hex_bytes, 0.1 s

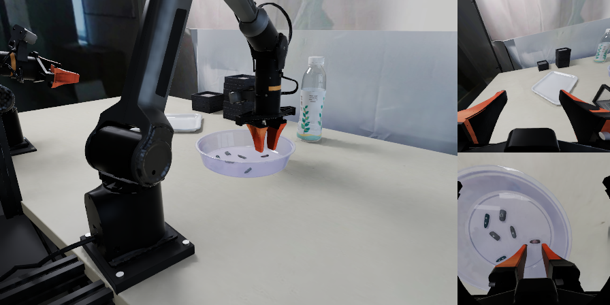R 88 254 717, 0 100 1, 82 -1 57, 32. L -444 112 896, 63 21 74, 72 17 -67, 100. Camera 289, 0 36 93, 100 0 0

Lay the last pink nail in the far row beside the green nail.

801803837800800800ABD800800800800800800000
